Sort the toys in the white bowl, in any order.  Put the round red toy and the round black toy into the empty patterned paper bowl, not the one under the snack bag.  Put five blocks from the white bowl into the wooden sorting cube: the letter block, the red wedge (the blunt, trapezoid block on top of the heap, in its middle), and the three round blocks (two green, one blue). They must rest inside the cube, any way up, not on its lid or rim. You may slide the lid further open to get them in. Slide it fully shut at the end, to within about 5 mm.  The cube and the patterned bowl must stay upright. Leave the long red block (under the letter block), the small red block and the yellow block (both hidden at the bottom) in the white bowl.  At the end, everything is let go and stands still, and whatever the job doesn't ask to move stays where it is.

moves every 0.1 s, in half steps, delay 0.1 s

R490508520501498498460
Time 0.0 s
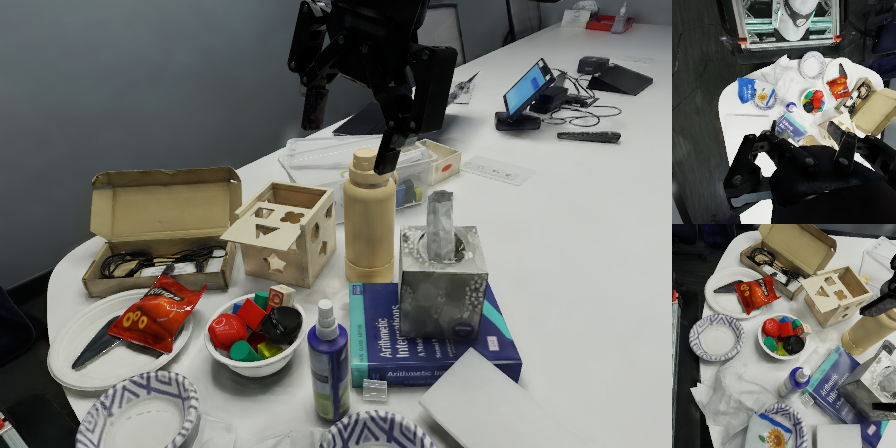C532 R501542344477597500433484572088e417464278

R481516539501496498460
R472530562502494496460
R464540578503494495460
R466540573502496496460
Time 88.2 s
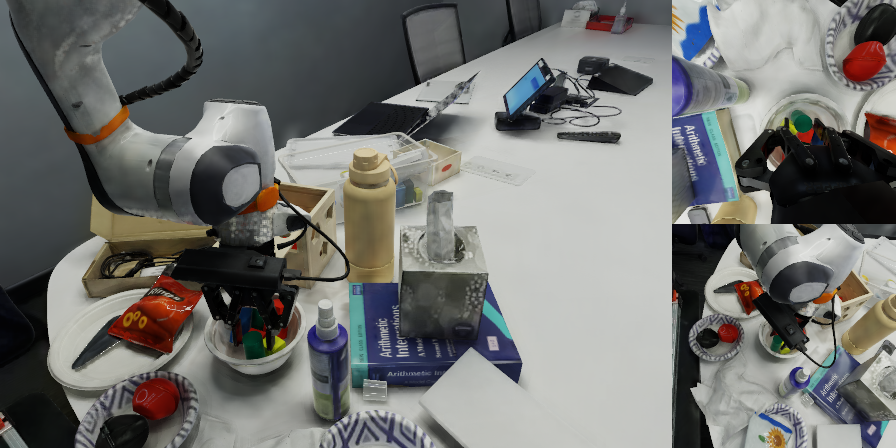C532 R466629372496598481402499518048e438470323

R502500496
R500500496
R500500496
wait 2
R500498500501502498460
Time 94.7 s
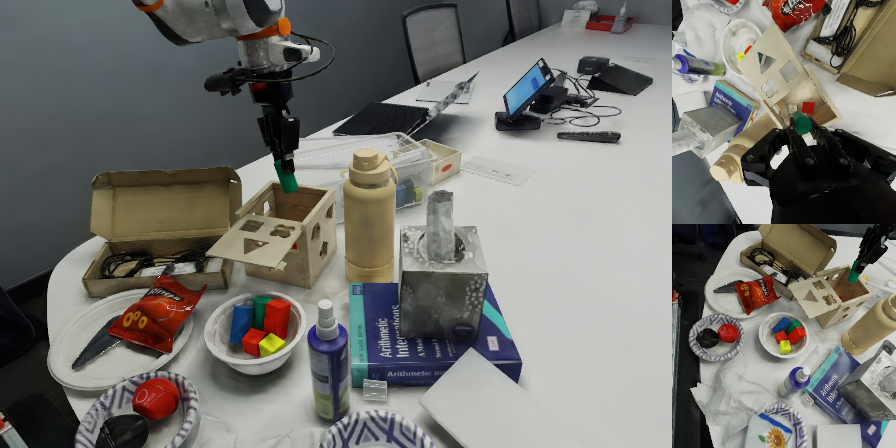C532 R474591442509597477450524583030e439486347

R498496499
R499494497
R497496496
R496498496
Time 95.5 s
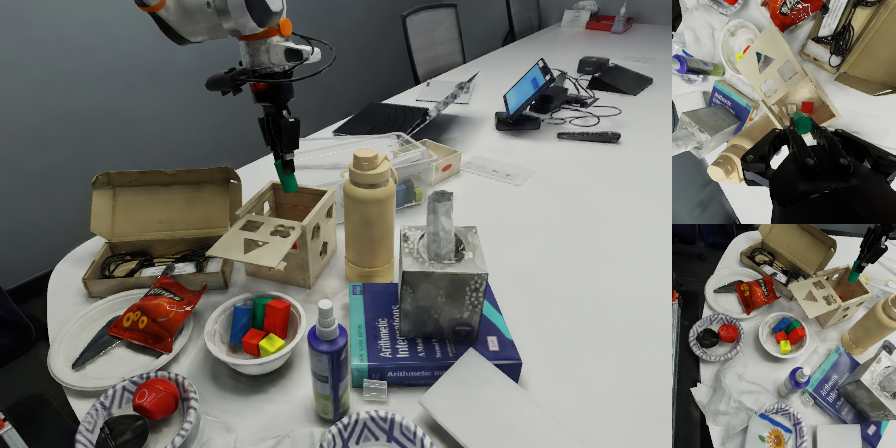C532 R474591443508597477450523584030e439487348

R498498495
R500498496
R500498496
R498500495
R498500495
R500500496
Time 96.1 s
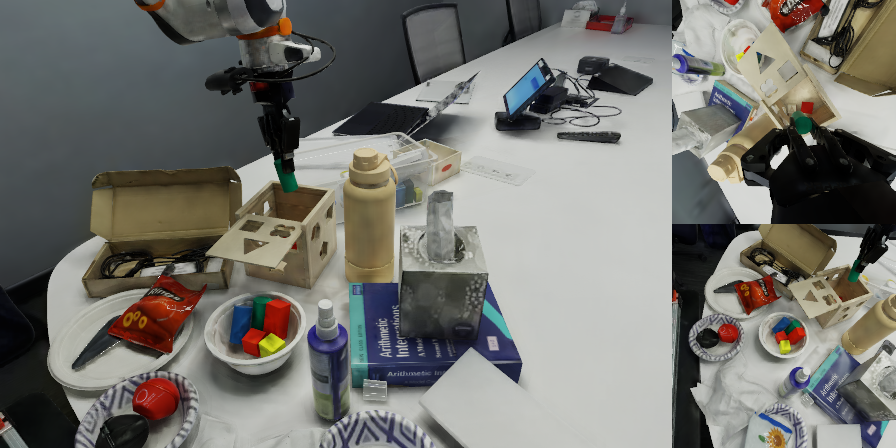C532 R474591442508597477450523583030e439486347

hold
hold
hold
hold
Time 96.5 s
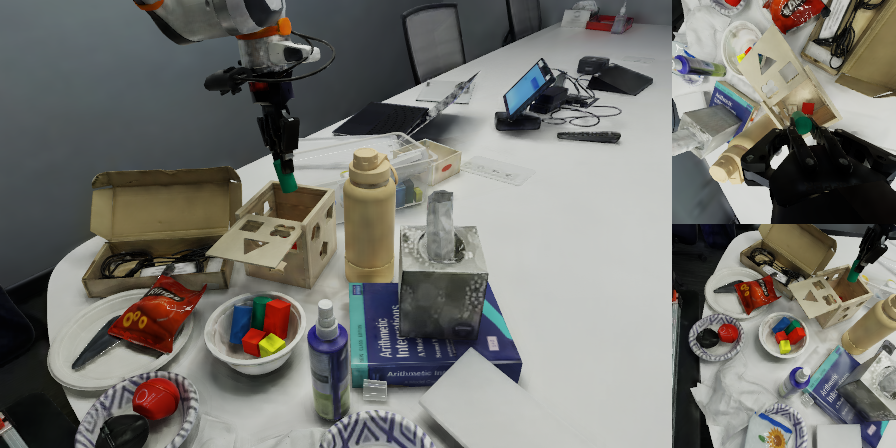C532 R474590442508597477450524583030e439486347

hold
R507516504
R513528506500498504490
R512554499497496510490
R509578495496496513490
R508600493495494515490
R504610493497494516490
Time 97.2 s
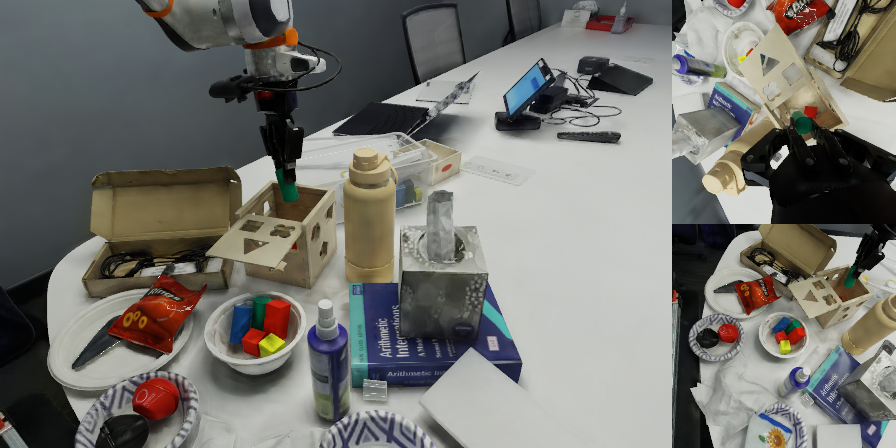C532 R475597438503597474447523582030e441488348

R503608495499496511490
R501596498501498507490
R499576502
R496560503
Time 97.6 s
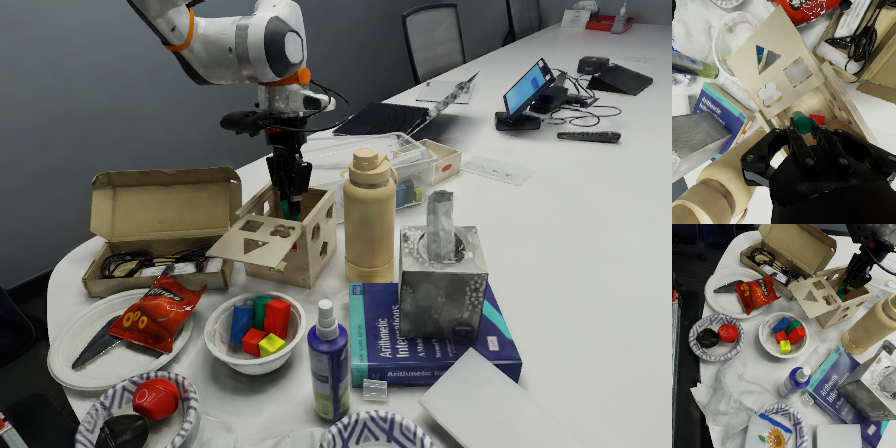C532 R475611435499596472445523580030e443492351

R497548505
R496542507
R498538508
R500532509
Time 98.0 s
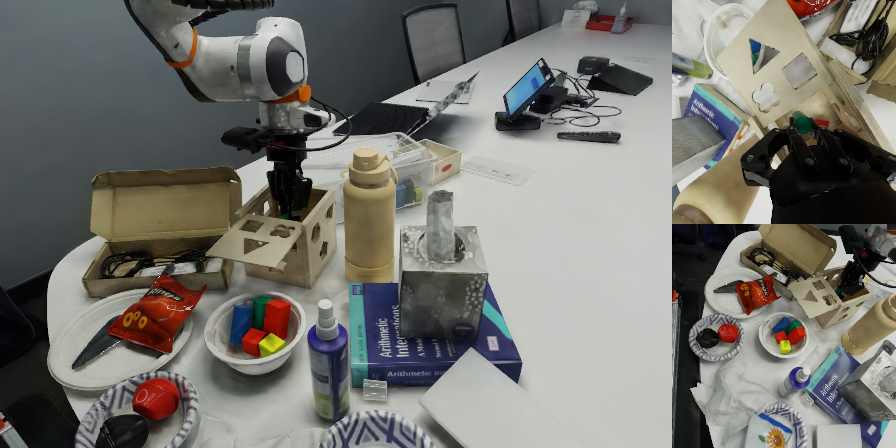C532 R475616434499596472445523580030e444493352

R500532509
R501530507
R499532506
R499530506
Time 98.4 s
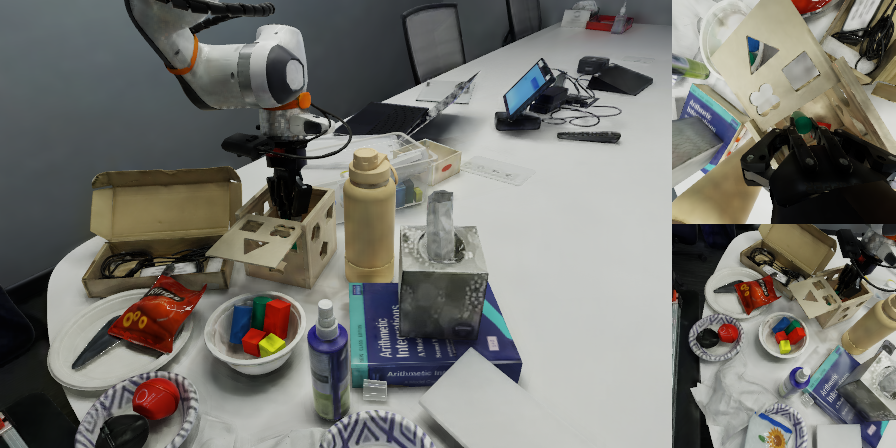C532 R475618433498596472445522580030e444494353

R500526509
R501520512
R503518513
R502516514
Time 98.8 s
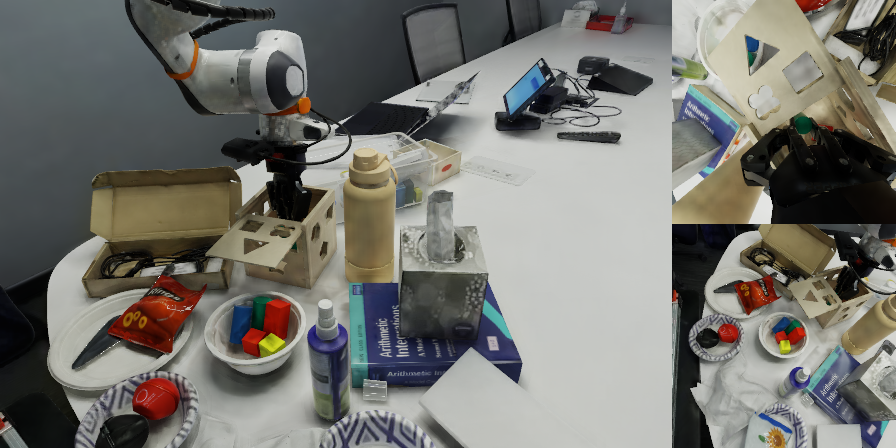C532 R474620432498596472445522580030e444494353

R502516514503500499514
R501514512503500499509
R500510509503500499509
R501504507
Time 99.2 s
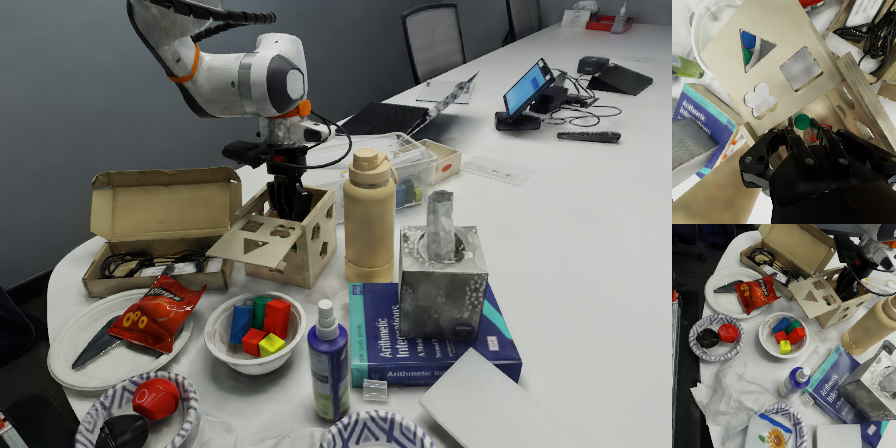C532 R474622434498596474445521581039e444494353

R503500504
R503498504
R503498504
R503498504
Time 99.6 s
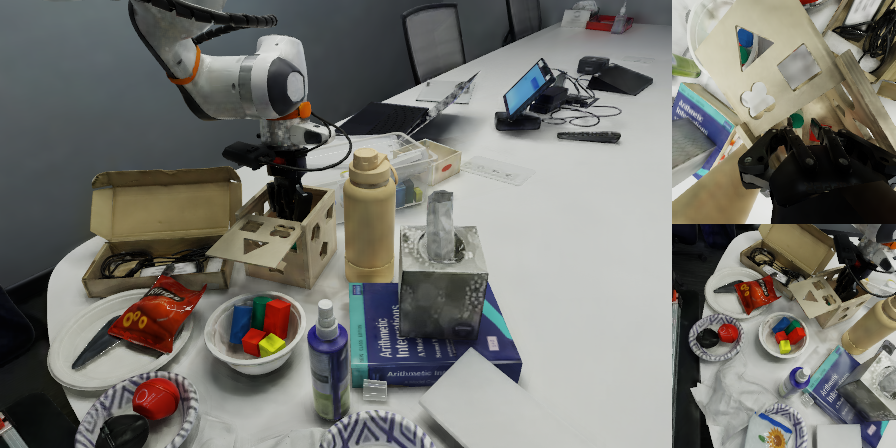C532 R474622434498597474445520581039e445495353

hold
hold
hold
hold
hold
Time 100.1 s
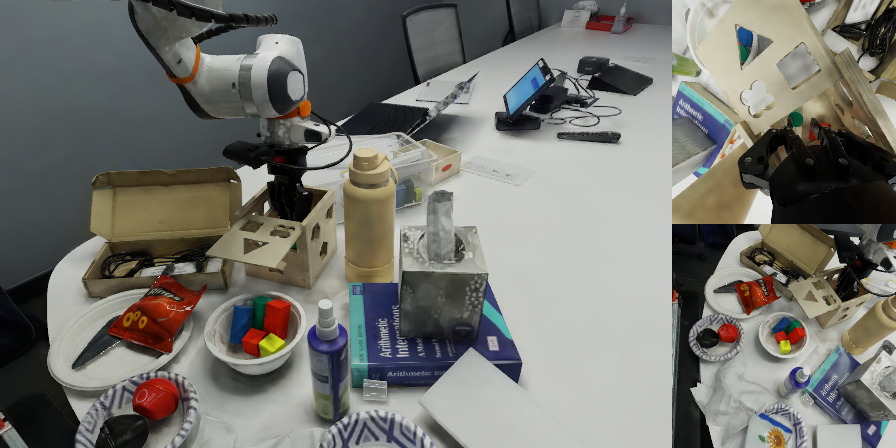C532 R475622434499597474445521581039e445495353

hold
hold
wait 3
R500476504
R499454511
